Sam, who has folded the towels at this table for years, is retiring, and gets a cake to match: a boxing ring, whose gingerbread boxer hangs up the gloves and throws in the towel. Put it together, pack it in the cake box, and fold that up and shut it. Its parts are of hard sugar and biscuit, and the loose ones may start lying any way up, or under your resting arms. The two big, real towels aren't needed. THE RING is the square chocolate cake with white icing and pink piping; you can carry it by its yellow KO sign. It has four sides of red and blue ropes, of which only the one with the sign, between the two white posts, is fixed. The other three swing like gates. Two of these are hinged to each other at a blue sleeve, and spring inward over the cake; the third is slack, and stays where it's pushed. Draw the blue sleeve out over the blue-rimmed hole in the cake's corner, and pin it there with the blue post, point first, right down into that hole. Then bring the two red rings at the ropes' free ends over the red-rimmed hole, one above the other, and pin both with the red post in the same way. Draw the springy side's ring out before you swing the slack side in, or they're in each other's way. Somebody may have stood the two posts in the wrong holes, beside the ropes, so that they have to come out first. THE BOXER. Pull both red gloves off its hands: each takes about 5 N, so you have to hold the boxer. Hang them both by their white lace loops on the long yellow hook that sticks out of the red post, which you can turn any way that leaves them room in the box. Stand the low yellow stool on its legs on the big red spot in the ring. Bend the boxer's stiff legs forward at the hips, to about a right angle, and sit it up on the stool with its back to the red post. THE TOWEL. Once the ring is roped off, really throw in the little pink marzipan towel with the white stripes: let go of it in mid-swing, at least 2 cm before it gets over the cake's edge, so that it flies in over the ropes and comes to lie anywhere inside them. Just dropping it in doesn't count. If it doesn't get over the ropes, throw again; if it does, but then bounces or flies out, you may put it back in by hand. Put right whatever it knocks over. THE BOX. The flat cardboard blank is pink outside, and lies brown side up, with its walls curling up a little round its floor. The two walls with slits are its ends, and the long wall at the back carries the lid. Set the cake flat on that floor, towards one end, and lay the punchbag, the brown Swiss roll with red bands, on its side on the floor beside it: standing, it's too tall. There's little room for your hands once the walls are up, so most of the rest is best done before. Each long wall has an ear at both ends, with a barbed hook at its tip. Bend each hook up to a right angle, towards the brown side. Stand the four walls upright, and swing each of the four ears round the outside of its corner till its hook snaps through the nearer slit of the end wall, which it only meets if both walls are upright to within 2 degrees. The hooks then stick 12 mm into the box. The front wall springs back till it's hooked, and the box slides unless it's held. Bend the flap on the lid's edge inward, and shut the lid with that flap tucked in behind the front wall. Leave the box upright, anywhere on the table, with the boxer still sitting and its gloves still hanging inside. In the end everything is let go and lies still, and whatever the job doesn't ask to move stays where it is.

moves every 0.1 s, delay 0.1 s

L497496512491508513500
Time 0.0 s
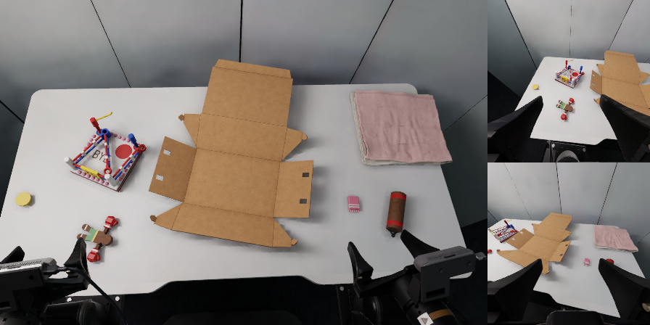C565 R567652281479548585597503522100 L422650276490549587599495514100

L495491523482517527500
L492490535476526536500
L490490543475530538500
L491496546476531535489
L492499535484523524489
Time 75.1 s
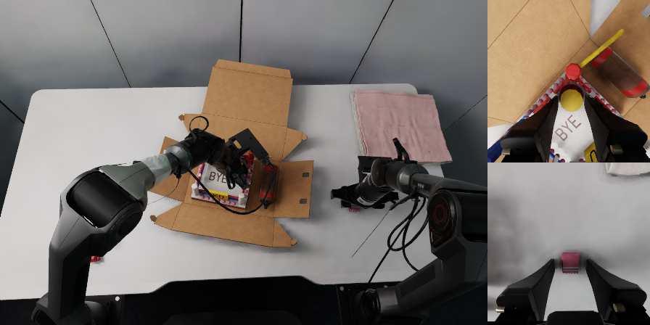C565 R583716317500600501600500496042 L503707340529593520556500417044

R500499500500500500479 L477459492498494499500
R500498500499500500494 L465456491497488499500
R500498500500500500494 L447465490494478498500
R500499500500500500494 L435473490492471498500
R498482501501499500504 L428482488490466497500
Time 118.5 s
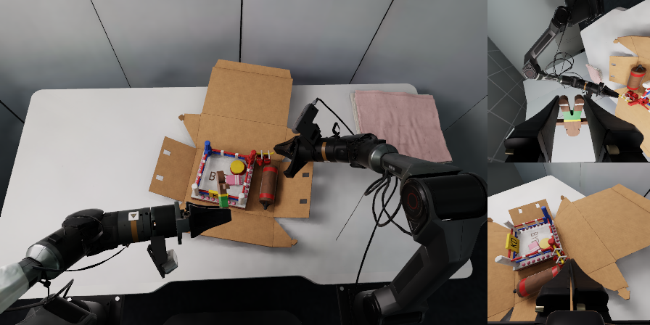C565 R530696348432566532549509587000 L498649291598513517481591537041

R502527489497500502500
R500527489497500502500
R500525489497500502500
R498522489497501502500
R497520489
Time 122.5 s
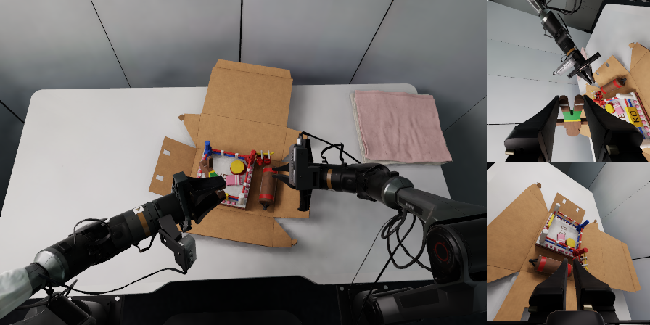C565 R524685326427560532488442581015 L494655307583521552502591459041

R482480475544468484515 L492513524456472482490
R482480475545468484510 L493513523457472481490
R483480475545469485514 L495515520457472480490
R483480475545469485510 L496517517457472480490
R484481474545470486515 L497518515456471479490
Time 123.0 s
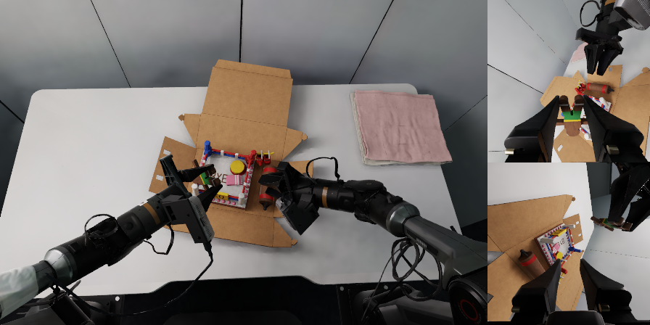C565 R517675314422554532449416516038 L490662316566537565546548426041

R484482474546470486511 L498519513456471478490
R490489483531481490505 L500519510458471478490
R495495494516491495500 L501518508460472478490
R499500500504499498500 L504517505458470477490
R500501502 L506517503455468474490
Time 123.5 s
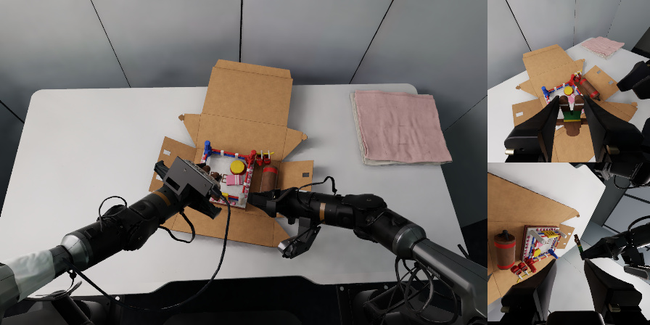C565 R513670307418549530443425468049 L489671320553557563581487443041

R500501502 L507517503454465473490
R500501502 L506516504454464472490
R500501502 L507512503458466474490
L509509502461469476490
L511505501463471477490
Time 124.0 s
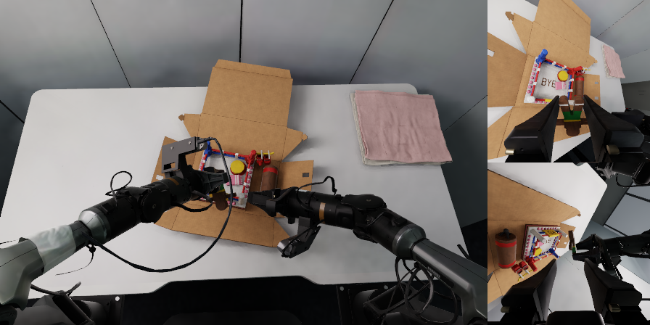C565 R513671307419549532442425469049 L491678322549572548579439510041

L512503500464472477490
L512502500464472476490
L513501500464473476490
L511498499476482483490
L508495499488492490490
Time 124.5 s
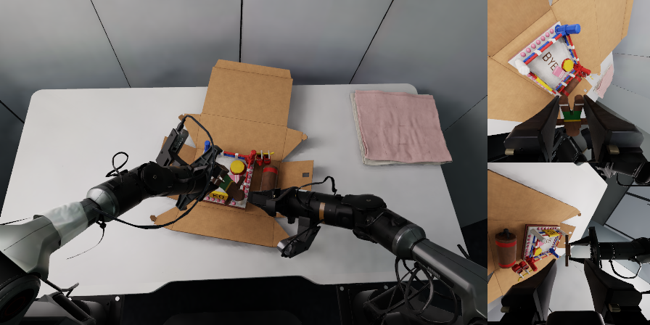C565 R513671307419549532442425469049 L494681322556576534543438566041

L506494499496499496490
L505494499
L505494499
L504495499
L503496499
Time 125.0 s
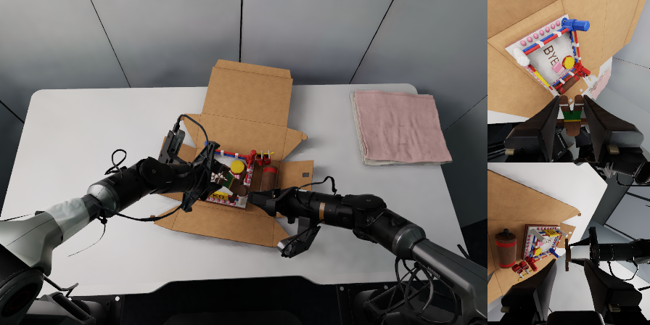C565 R513671307419549532442425469049 L495680323558575533539439569041

L501498499
hold
hold
hold
R496503504499500499500
R491506508498499498500
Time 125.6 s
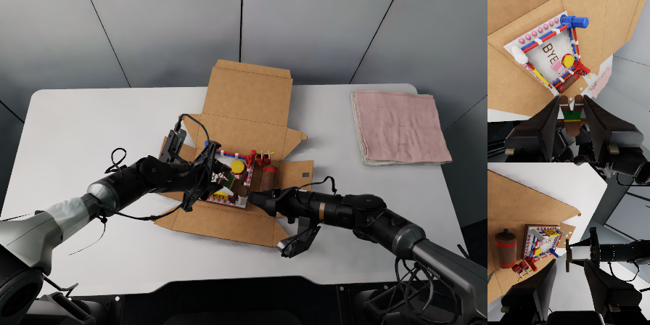C565 R513671307419550531442425469049 L495680322558575532540439569041

R492504508
R492503508
R491504507
R491504506
R494502505
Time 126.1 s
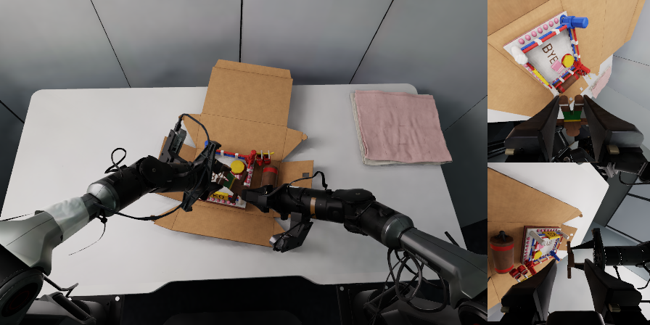C565 R509674310420552530441425471049 L495680322558575532540439569041

R494501505
R493502505
R493502505
R493502505
R494501504
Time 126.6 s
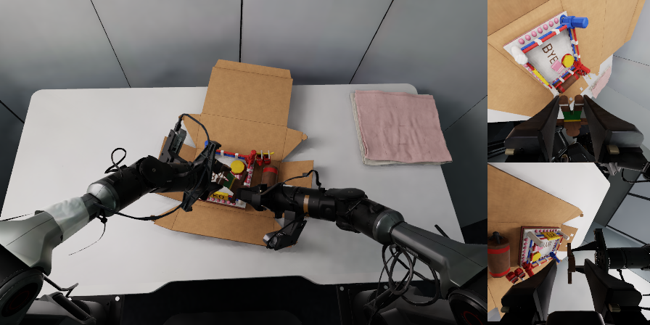C565 R507676311420552530441425471049 L495680322558575532540439569041

R496500504
R498499503
R498498502
R499498502
R499498502
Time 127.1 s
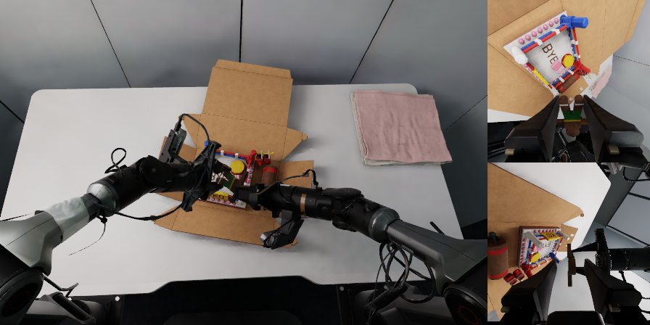C565 R506676311420552530441425471049 L495680322558575532540439569041

R499499501
hold
hold
hold
R500500500500500500460
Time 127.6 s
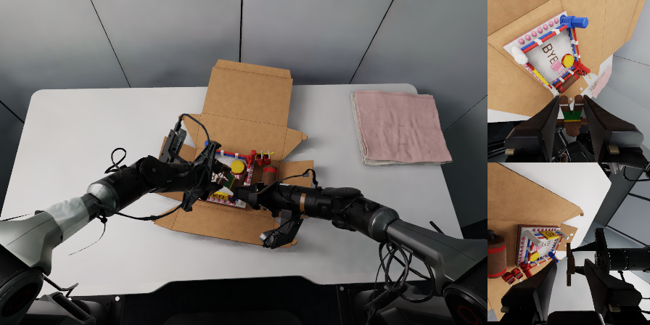C565 R506676311420552530441425470049 L495680322558575532540439569041

R500500500500500500460
R500500500500500500467
R500500500500500500487
R500500500500500500490
R500500500500500500490
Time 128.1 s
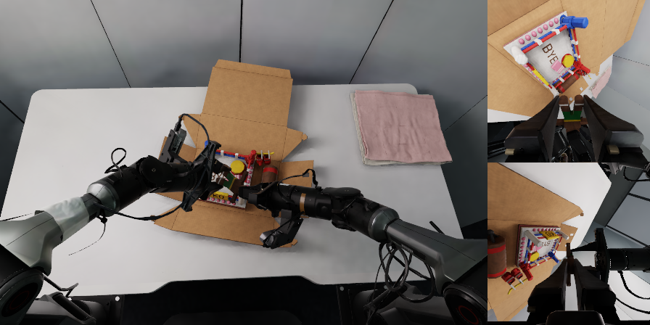C565 R506676311420551530441426469011 L495680323558575532540439569041

R500500500500500500490
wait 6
L501500500500500500507
hold
hold
hold
hold
L505503500497503496500
L509507501495507492500
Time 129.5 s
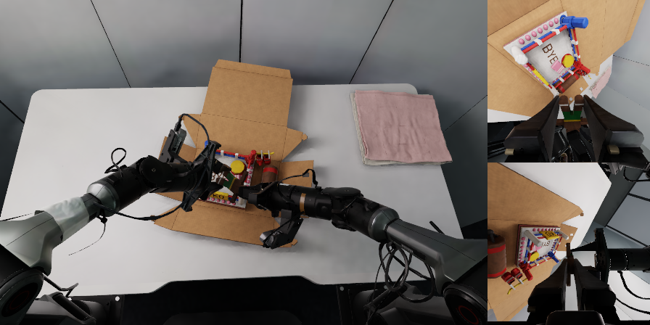C565 R506676312420551530441426469011 L495680323559575532540439569041

L513509500493511489500
L516510498492512487500
R498498498 L518508494491512487500
R497496497 L519507491490512486500
R496495496500498502490 L520504487490512487500
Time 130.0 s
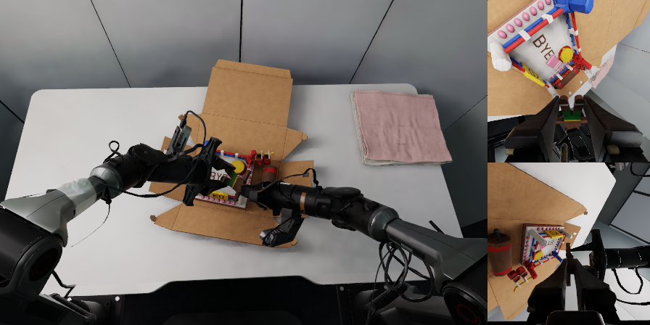C565 R508677313422554532438427472012 L498683324572567518540439568041

R494494495500497502490 L520502485490511488500
R493493495501497503490 L520500483491511489500
R492491495502497503490 L518499483493508491500
R492490495502496504490 L519496481493509491500
R491490496502496504490 L520494479492510490500
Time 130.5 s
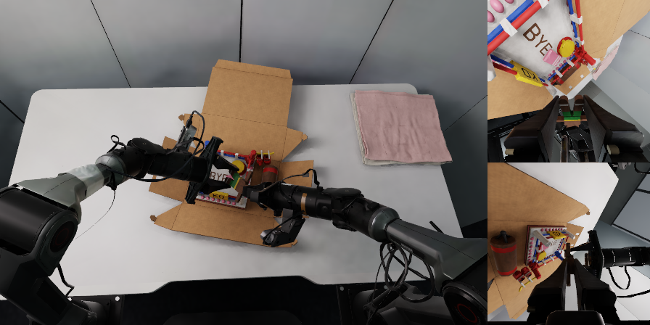C565 R508679313423555532436427474012 L500685324579561509540439568041

R491489496502496504490 L521493477491511489500
R491489496502496504490 L522492475491511489500
R491489495502496504490 L521492475492509490500
R490489496502496504490 L520491476493508492500
R490489496502496504490 L519491476493508493500
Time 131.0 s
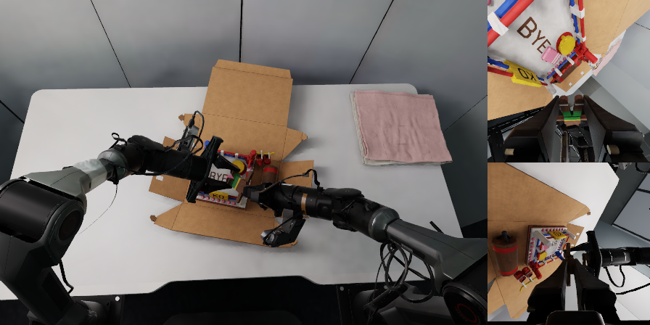C565 R509679313423556532436427474012 L501686324582557504540439568041

R490488496502496504490 L519491476493507493500
R490488496502496504490 L519490476494507493500
R490488496502496504490 L519491476494507493500
R490488496502496504490 L519491476494507493500
R490488496502496504490 L519491476494507493500
R491485495505494505490 L519488476495507492500
R491482494509491507490 L518486476497507490500
R492480492511489508490 L518484476498508489500
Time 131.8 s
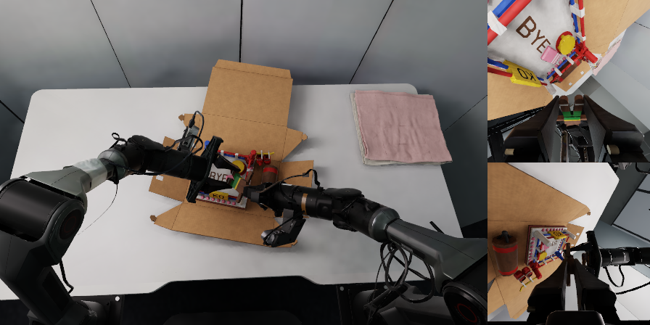C565 R509679313423555532437428472012 L501685324583556504539438568041

R491478491512488508490 L517484476499508489500
R491477490512488508490 L516484476500507490500
R491477490513488509490 L515484477500507490500
R491476489513488509490 L514485477501508491500
R491476490514488509490 L513485478501508491500
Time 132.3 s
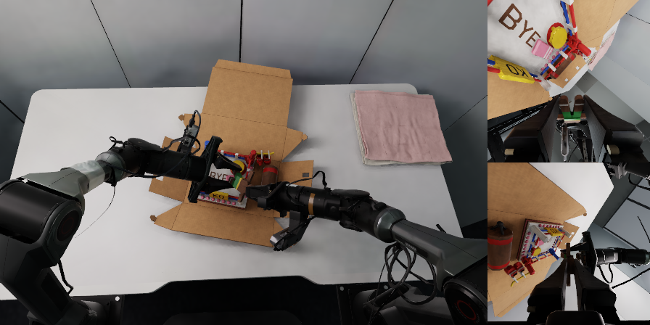C565 R510676312417547531444428458011 L502682323587550504536432563041

R492477490513488508490 L511486479501507492500
R493478491514488508490 L510488481502506492500
R494480491513489507490 L510488481501506493508
R496483492513489506490 L510489480501506493500
R497485492513490505490 L509490480501506494500
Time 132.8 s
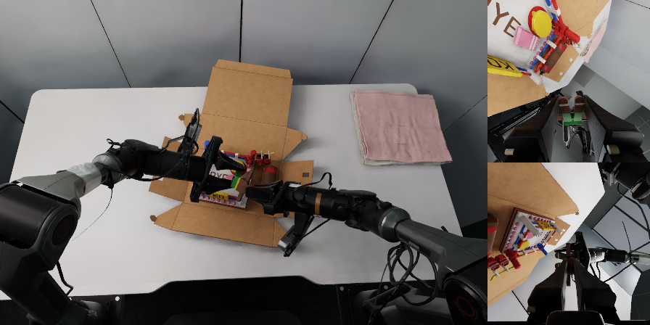C565 R509671310411537527454432443011 L504676321591542503534424556041

R498486493513490504490 L509491480501506494500
R499488494512490504490 L509492480501507494500
R500489494512491504490 L509492479500507494500
R500490495511491503490 L508493479500507495500
R500490496511492503490 L508493480501506496500
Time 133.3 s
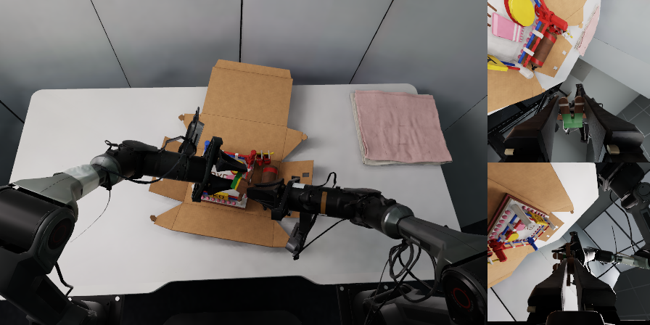C565 R510667309407529522464438431011 L505671319593536500531419549041

R500492497509494502490 L507495481500506497500
R500492499509494502490 L507495482500506497500
R500493500509494502490 L507495482500506496500
R500493500510494501490 L507494482500506496500
R500494501508496501490 L506496483500506497500
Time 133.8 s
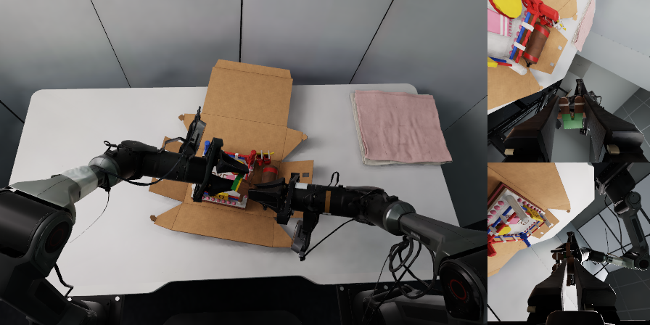C565 R510666308405524518471443423011 L506668317594533499530416545041

R499495501505498500490 L506499484498505498500
R499497502504499500490 L506500485497504499500
R499497502503499500490 L505501485497504499500
R499497502503499500490 L506501485497504499500
R499497502503499500490 L506501485497504499500
R499497502503499500490 L505501486497504499500
R499497502503499500490 L505501486497504499500
R500498502 L504500489498503499500
R500499502502500500490 L503500492499502500500
R500499501501500500490 L502500496499501500500
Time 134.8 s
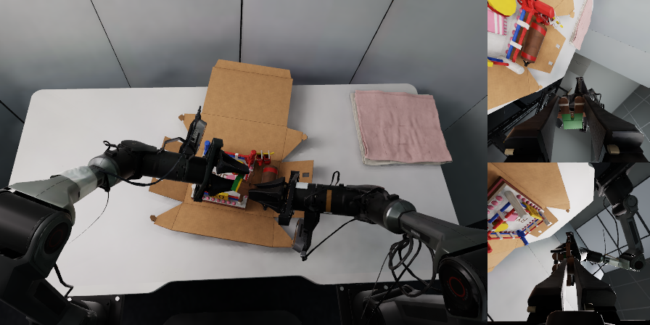C565 R510665308404524517472445421011 L506668317595532498530415544041

R500500501500501500490 L501500499500500500500
L502500498500500500516
L502500498500501500516
L501500499500500500508
R501502501
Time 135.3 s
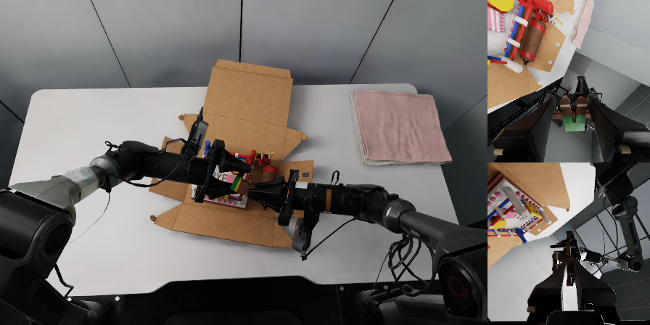C565 R510665308404523517473446420012 L507668316595533497531415543056

R501502500
R501503500
R501503500 L484496502
R501503500 L470491503
R501503499 L457495507509499505500
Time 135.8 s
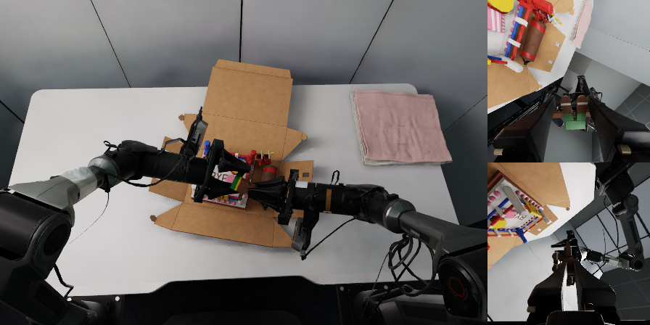C565 R510664308404523517473446421012 L504666317595532498530415542056

R501503499 L452502510518499511500
R501502499 L449512514530499519500
L447518519538499524500
R500504524489511499490 L445521524542500528500
R499507548479522499490 L443521526543502531500
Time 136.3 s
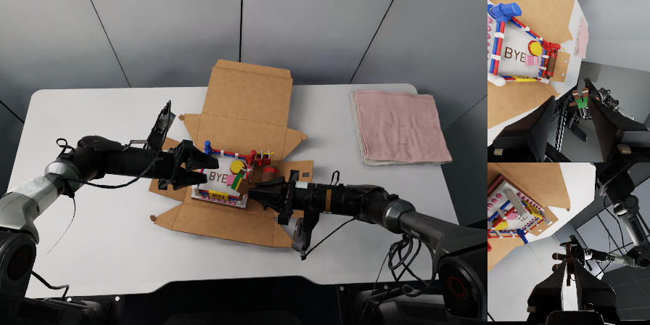C565 R510665309405525519470443423012 L484668322585551515551414508056

R499507565471531501490 L441518526541504534500
R501506571469535503490 L439516526540505535500
R503505567468536507490 L437513526538507537500
R504505563467537509490 L436511527537508539500
R505505556467538512490 L435507526534509541500
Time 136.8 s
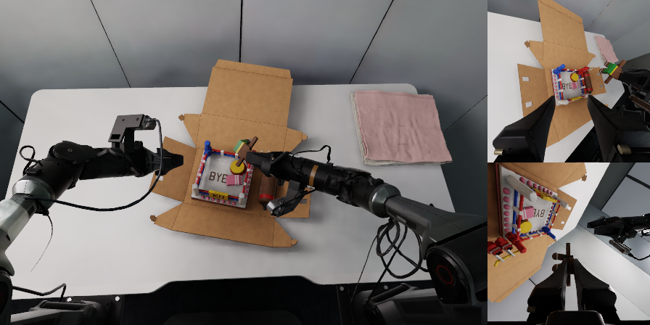C565 R510669335420538547447419475012 L461673331557570542582456463056

R505504552467538514490 L434504526532509542500
R505505544467538516490 L453502518521506529500
R504506539467539518490 L473501510511502516500
R503507531468539520490 L488502504504499506500
R502508526468539521490 L493502502502498503500
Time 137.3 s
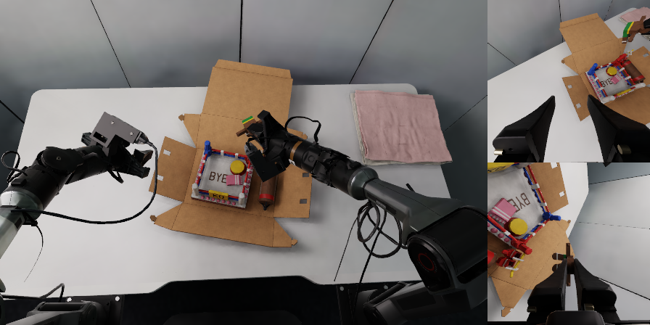C565 R512673352444552564469415542012 L447673336537574557585498448056

R499510518467540522490 L493502502501498502500
R496512512466542523490 L494502502
R493512504468539522490 L496502501
R492511498471537520490 L496501501
R490510492472534518490 L497501500
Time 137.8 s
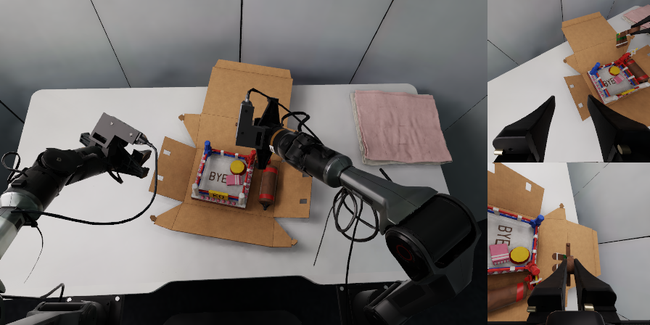C565 R510680355464570562526444579012 L445673337535574558586500449056

R488510489473533517490
R485510483473533516490
R482509479473533516490
R480508474473533514490
R479507470472532513490
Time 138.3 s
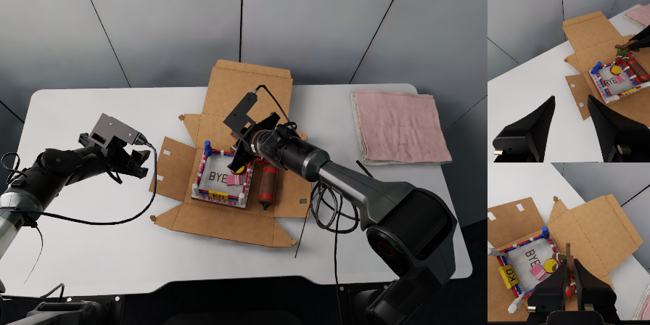C565 R505685347475586545570485569012 L445674337534574558586500449056

R485503480481521508490
R492499491491511504490
R496497500498503501490
R498496504
R498495505
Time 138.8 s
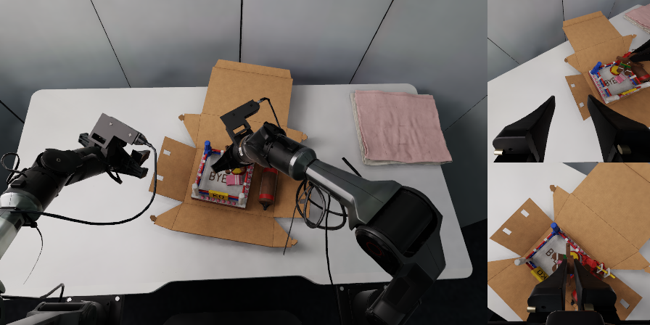C565 R502687340477591534584501555012 L445674337534574558586500449056

R498495505
R498496504
R499498502
hold
hold
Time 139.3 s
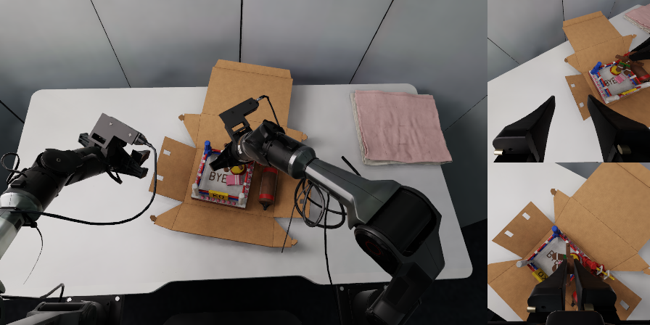C565 R501686341476591535583501555012 L445674337534574558586500449056

hold
R503507501502499500490
R505514501
R505514501
R506515501502500501490
R507515502
R507516502
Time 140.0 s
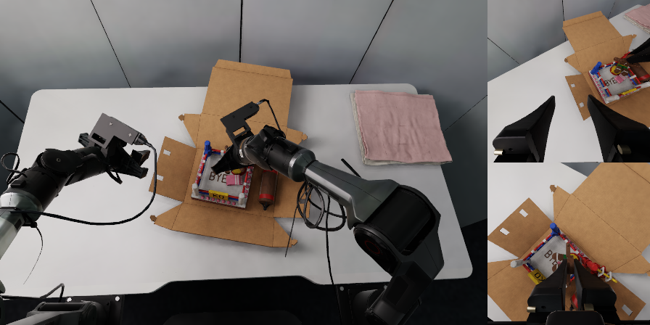C565 R502690341475590536583500556012 L445674337534574558586500449056

R505511501
R505510501
R505510501
R505511501
R505509501
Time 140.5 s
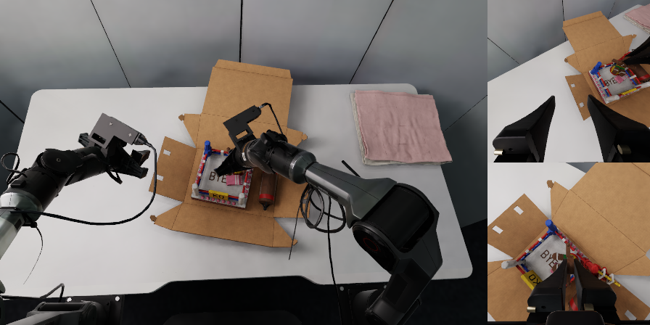C565 R503694342475590537583500556012 L445674337534574558586500449056

R504509501
R504510501
R504509501
R504507500
R504504500
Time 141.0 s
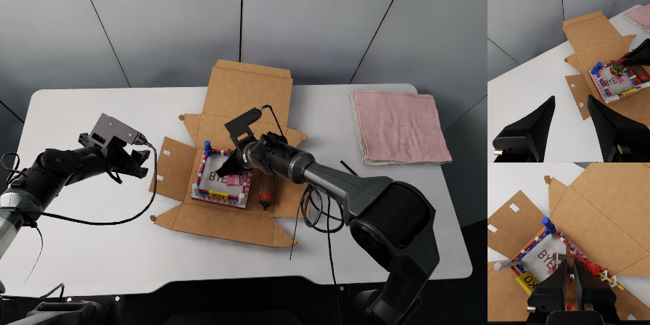C565 R504696342475590537583500556012 L445674337534574558586500449056

R503504500
R503503500
R503503500
R503503500
R502502500
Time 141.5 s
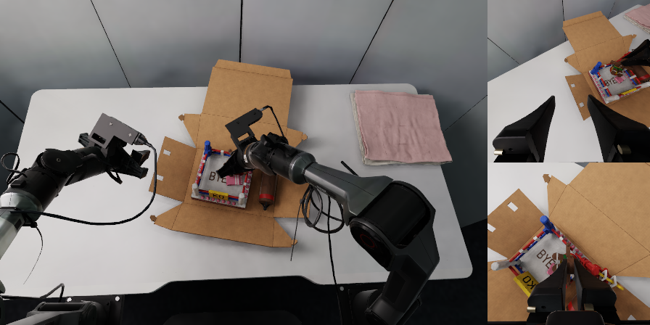C565 R504696342475590537583500556012 L445674337534574558586500449056

hold
hold
hold
R501501499501500500514 L508511521491499500500
R501501499501500500510 L516521542482497501500
R504489494500500500507 L521532557477493504488
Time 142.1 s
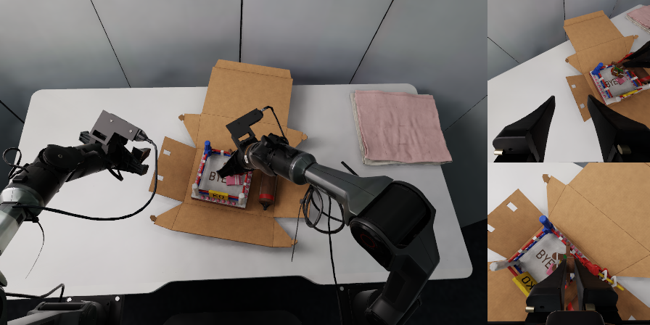C565 R505697342475589537583499556022 L446676343533577554587497451056

R505475490 L522539558476490508488
R507465486 L519544557480485512472
R508461484 L516544557485482516477
R526470498498508499500 L514544558493478519467
R544479514496517498500 L513543559499475521476
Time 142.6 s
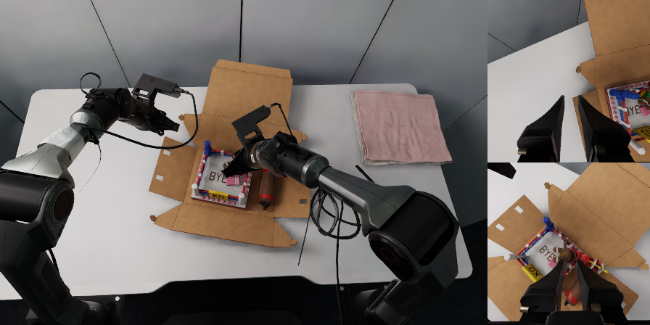C565 R509686339476589538584499554022 L454693368512593535595500470009

R558491525493524497500 L508528539501482515491
R563496531492528496500 L503514519501490508500
R562503531491528495491 L500503505501497504500
R561513529490528494491 L499498504
R560522526489527494491 L500498503
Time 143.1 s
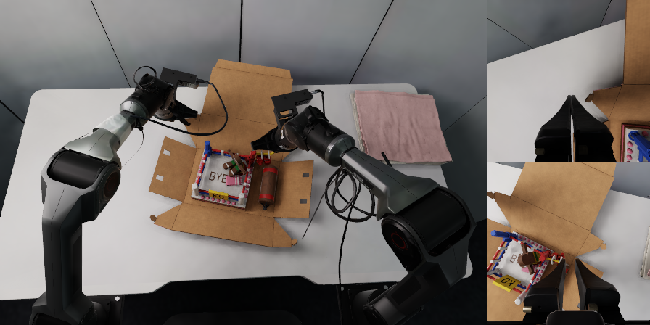C565 R534687351496594533598498520013 L455701377494593536598512484000

R559526524488526494495 L501499503
R556531522488525494491 L501499502
R554535520487524493494
R535524512491516495500 L502501500
R517510505495508497500 L502501500
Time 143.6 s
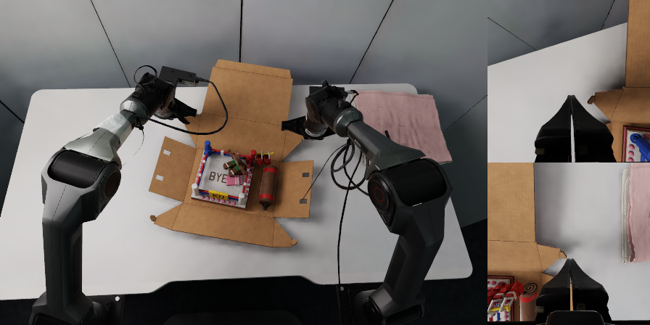C565 R557701361513598516598489486000 L455701378493593536598513485000

R503499502
R498495502
R498496501
R497497501
R498497501
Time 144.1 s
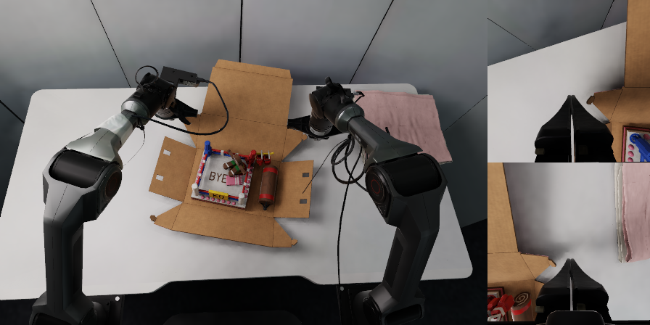C565 R558701361514598515598488484000 L455701378493593536598513485000

R498498500
hold
hold
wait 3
R498510501 L504510499
R495520502 L509519499
